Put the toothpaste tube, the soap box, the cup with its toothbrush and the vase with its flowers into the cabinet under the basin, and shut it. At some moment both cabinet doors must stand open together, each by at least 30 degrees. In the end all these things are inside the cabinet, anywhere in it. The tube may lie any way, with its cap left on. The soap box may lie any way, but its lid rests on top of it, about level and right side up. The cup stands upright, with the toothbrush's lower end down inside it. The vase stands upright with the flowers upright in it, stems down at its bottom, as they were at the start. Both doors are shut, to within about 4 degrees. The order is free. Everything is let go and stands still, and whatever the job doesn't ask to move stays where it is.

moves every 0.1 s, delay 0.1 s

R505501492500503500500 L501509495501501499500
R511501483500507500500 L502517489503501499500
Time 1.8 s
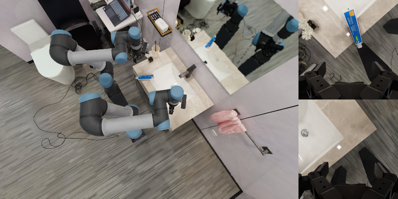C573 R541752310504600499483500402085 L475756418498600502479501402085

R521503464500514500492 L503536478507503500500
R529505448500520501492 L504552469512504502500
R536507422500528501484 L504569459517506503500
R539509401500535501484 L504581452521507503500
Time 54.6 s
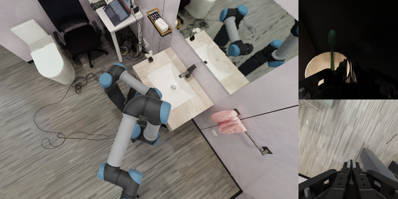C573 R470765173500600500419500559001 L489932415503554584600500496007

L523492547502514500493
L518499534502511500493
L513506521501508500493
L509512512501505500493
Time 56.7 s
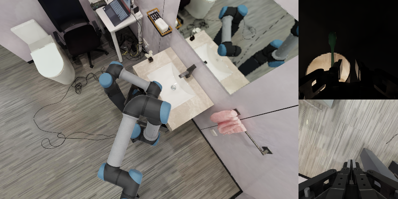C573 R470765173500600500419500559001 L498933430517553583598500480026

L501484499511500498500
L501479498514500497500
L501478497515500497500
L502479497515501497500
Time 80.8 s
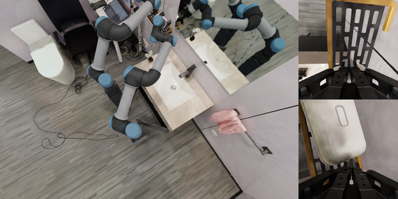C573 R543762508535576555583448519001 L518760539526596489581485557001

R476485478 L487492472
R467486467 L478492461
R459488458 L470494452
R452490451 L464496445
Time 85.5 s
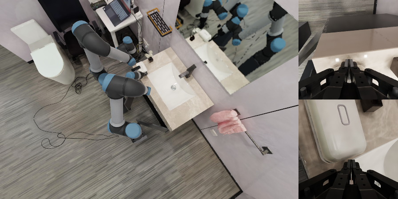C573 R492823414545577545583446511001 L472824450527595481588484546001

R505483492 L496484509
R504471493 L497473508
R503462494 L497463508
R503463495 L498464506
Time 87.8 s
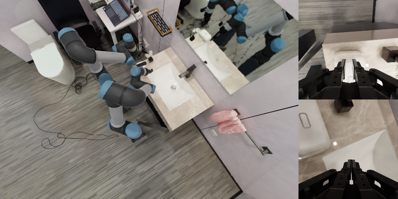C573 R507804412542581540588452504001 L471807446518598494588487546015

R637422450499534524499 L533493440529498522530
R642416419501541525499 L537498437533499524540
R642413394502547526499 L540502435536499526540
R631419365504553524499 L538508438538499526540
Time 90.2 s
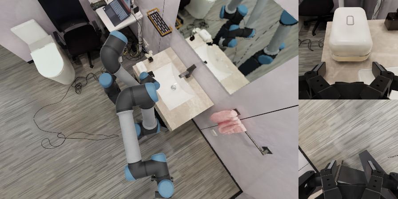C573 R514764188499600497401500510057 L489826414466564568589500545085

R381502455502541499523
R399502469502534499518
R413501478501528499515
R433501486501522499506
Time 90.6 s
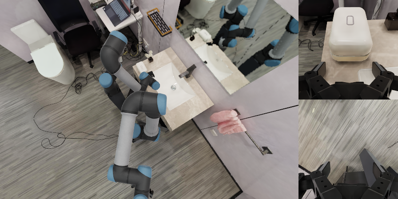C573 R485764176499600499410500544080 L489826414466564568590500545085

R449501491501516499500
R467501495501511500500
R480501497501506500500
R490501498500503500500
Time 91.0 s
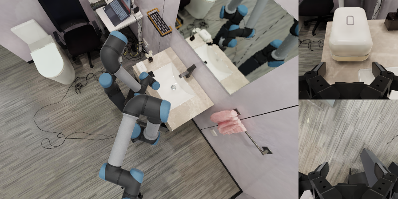C573 R472764174500600500418500557085 L489826414466564568590500545085

R495501499
R497501500
hold
hold
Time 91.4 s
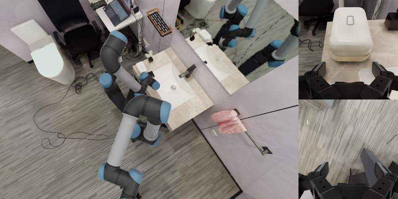C573 R470764173500600500419500559085 L489826414466564568589500545085

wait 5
L499500503
L499500505
L497499509
L496499512
L494500514
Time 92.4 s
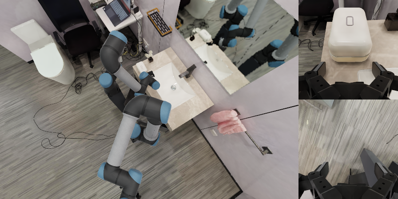C573 R470765174500600500419500559085 L489826414466565568589500545085

L493500516
L492500517
L491500517
L491500518
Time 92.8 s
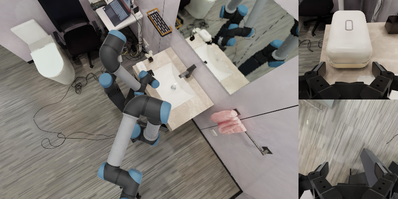C573 R470765174500600500419500559085 L488826418466565568589500545085

L491501518
L490501518
L490501518
L491500517
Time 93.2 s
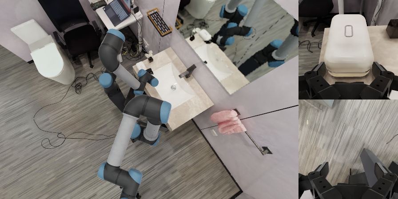C573 R470765174500600500419500559085 L486826422466565568589500545085

L491500516
L493500512
L495500508
L497500505501500500485
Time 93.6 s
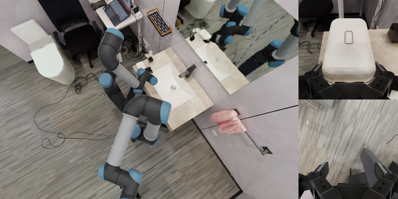C573 R470765174500600500419500559085 L485826425466565568589500545085

L498500503501500500485
L498501503501500500485
L498501502
L498501502500500500490
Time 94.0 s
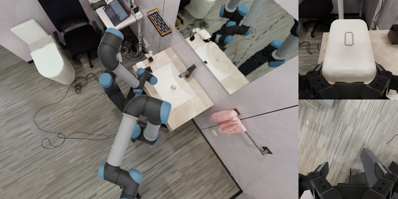C573 R470765174500600500419500559085 L485826426466564568589500545080

L498501501500500500490
L498501501500500500490
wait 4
L498494499
L498488498
L492480495
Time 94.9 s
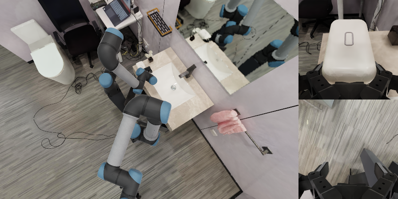C573 R470765174500600500419500559085 L484825426466564569590499544080

L487473491
L480471486
L473471482
L474475483
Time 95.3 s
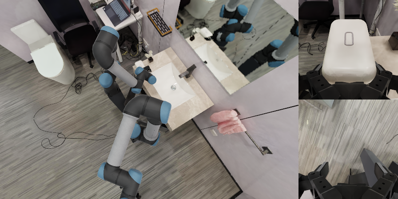C573 R470765174500600500419500559085 L481820425466564569589499545080

L476480484
L483486489
L489492492
L494496495
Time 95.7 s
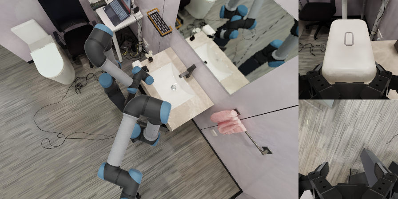C573 R470765174500600500419500559085 L475815422466564569589499545080

L497498497
L499499498
L500499498
hold
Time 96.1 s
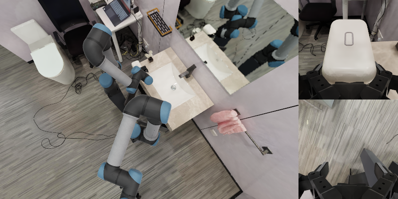C573 R470765174500600500419500559085 L474814421466564569589499545080

hold
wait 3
L496501491
L491502482
L482504463
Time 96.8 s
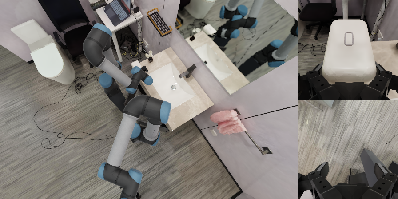C573 R470765174500600500419500559085 L474814420466564569590500545080

L473507446
L467515431
L463522421500501501490
L466537419500503501490
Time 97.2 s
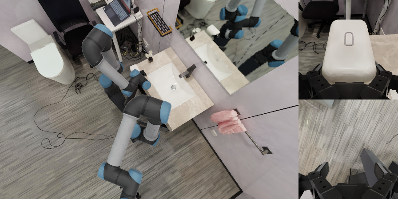C573 R470765174500600500419500559085 L469816408466565568590500545080

L470549420500504501490
L480563427501506501490
L488573433501507501490
L498583443501508500490
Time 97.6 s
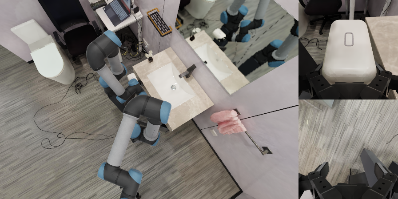C573 R470765174500600500419500559085 L462826389468565569591500542080

L505589450501508500490
L511594458500508500490
L516597463500508500490
L518600470500507500490
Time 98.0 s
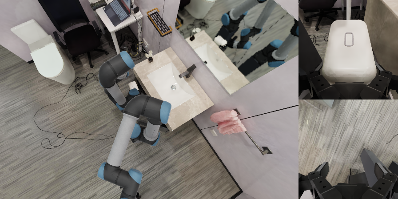C573 R470765174500600500419500559085 L463847375473564572593500536080

L519602475500506500490
L519604484500505500490
L517606491500503500490
L516606502
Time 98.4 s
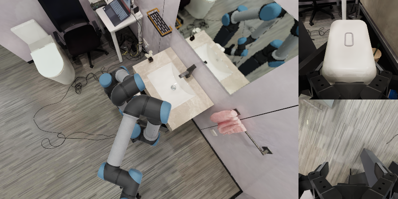C573 R470765174500600500419500559085 L467870368476564573595500531080

L514606510500500500490
L515604520
L516603528
L524599534501503500490
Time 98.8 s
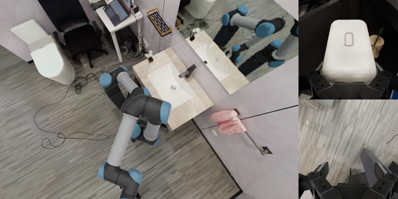C573 R470765174500600500419500559085 L472895369477565573595500530080

L531596538501507501490
L544589537501518501490
L555583535501528500490
L569570529501538500490
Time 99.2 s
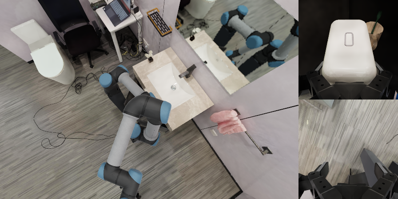C573 R470765174500600500419500559085 L479918376482565574597500524080

L579558523501545500490
L589545520501549500490
L596534518501550500490
L600527516501544500490
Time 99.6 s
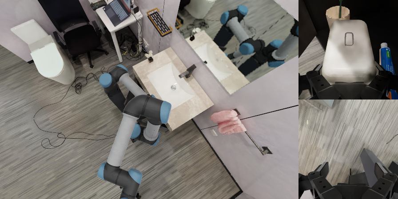C573 R470765174500600500419500559085 L498934381508565575599500489080

L601523514502537499490
L600525512502524499490
L598528509502512499490
L590530511502500500490
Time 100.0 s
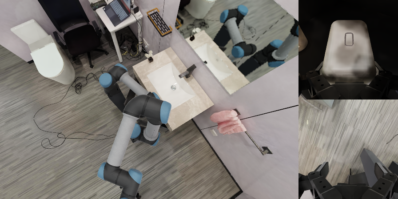C573 R470765174500600500419500559085 L523941382532565569591500458080

L583532512501491500490
L568528515501483500490
L555524518501478500490
L541525518501480500490
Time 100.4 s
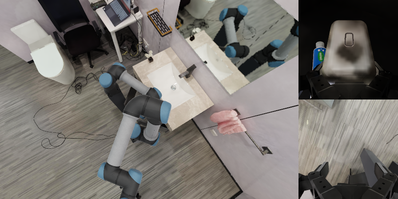C573 R470765174500600500419500559085 L544948383530564570592499462080

L530526516500483500490
L520525513500489500490
L513524510500494501490
L507518507
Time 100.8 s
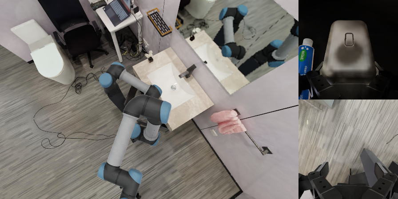C573 R470765174500600500419500559085 L553953386520564574597499475080

L502513506
L500508505
L498505505
L497504504
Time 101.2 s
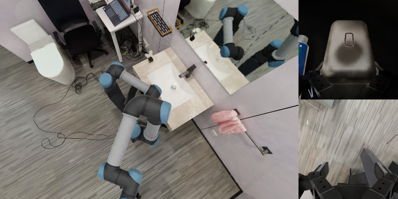C573 R470765174500600500419500559085 L555956387518564574597500477080

L497503504
L497503504
L497502503
L498501502
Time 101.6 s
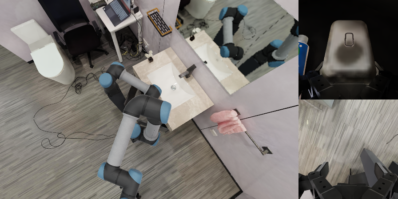C573 R470765174500600500419500559085 L554957387518564574597500477080

hold
hold
hold
hold
L501499499500500499514
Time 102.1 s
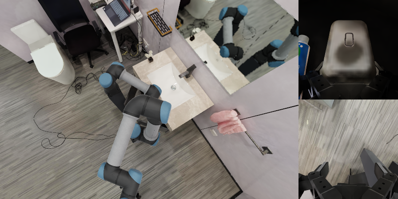C573 R470765174500600500419500559085 L554957388517564575597500477080

hold
L501499499
hold
L499499492497500501500
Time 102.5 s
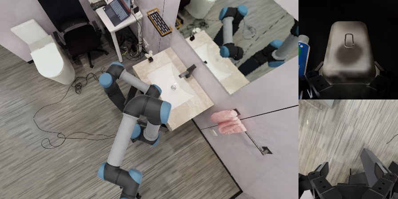C573 R470765174500600500419500559085 L554957388518564575597500477084

L498500485494501501500
L496500476490501502500
L495500468487501503500
L495500466486500503500
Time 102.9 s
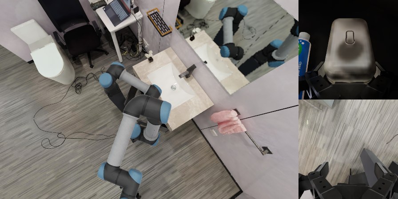C573 R470765174500600500419500559085 L553958386517567572597500477085

L495499466487500503500
L497499474490500502500
L499499482493500501500
L500498488496500501500
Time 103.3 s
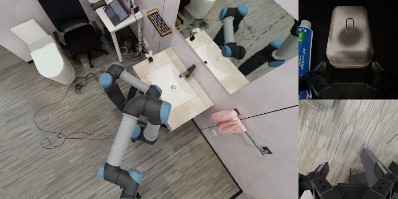C573 R470765174500600500419500559085 L551958379515575565597500477085

L501498493
L502498495
L502498496
L502499497
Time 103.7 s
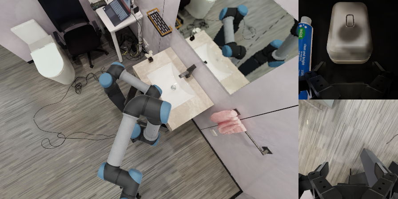C573 R470765174500600500419500559085 L551958377515576563597500477085

L502499498
hold
hold
hold
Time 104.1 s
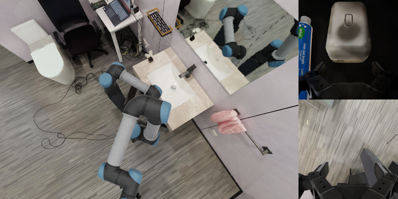C573 R470765174500600500419500559085 L551958376515577563597500477085

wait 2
L494492502502503495500
L488484504504506491500
L472470510507510484500
L457457515509513478500
L435454523507509475500
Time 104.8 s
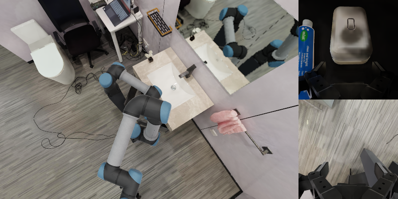C573 R470765174500600500419500559085 L548954377522574564596494473085

L418453530505504475500
L401462532501491479500
L389472532497481484500
L381478526496467491500
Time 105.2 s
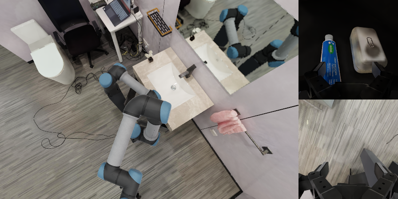C573 R470765174500600500419500559085 L531944383538565566592477469085

L377480519494457496500
L380467509496451501500
L385453502497448504500
L396433493500452506500
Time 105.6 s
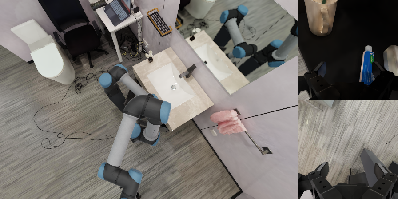C573 R470765174500600500419500559085 L503939387520567571596472500085

L406418487503458507500
L417405482506467507500
L426398480508475506500
L436391481509483505495
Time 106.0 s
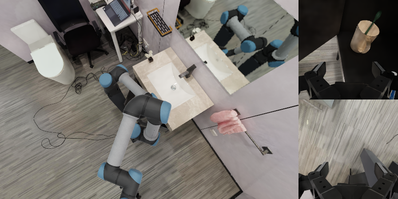C573 R470765174500600500419500559085 L480922385490567574591477534085

L443387482510488504495
L452383488510492503492
L459381493510494503490
L467379500509495502494
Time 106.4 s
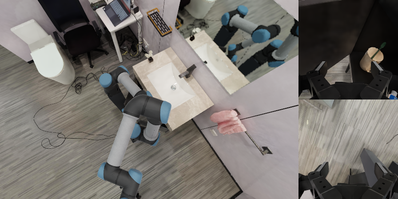C573 R470765174500600500419500559085 L466895380478561577587477543080

L472378506508496502495
L478377514507497501495
L482378520506498501500
L490380530505499501494
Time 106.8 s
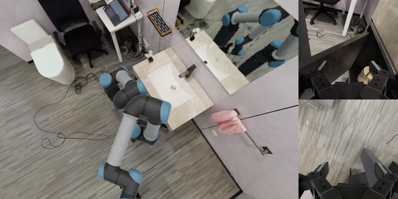C573 R470765174500600500419500559085 L460866380475555580586475544075

L496382538504499501494
L511392551502499503494
L524402561500500504494
L540421574498500506494
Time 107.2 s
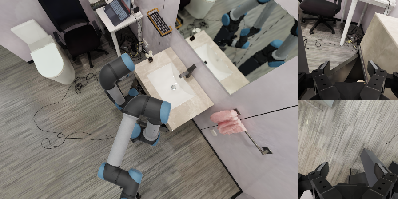C573 R470765174500600500419500559085 L460838388474552581586475544069

L553437583497500508494
L564455589495501509495
L571469594495501510500
L575481596494501510500
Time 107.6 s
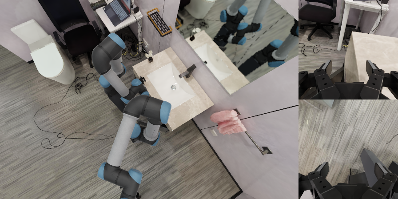C573 R470765174500600500419500559085 L472821405471553580588481544063

L577489598494501510500
L574496595494502510500
L571500591494502509500
L562502580495502508500
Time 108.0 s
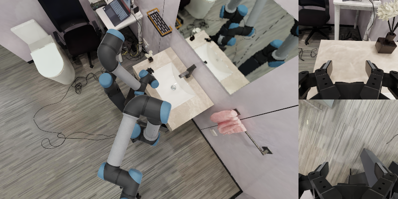C573 R470765174500600500419500559085 L491818427468554577590491544062

L553504570496502506500
L541504555497501505500
L531504542498501504500
L520504528498501503500
